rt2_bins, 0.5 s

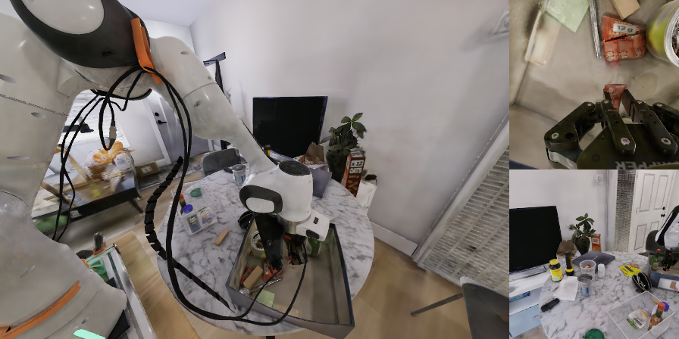R 447 -308 63, 2 -2 -100, 62 78 0, 24. Camera 156 -430 567, 66 59 -47, 63 -77 -8

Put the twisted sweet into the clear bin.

0 127 128 128 128 129 129 255
